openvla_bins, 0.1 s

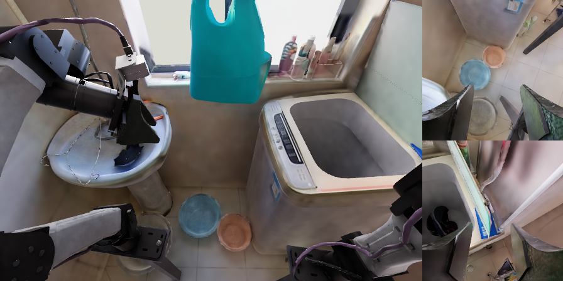R 576 -96 234, 48 -42 77, 87 15 -46, 51. L -134 -28 409, 81 17 57, 34 65 -68, 60. Camera 1034, -3 -69 -73

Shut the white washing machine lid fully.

128 128 128 128 128 128 147 128 128 128 128 128 128 177
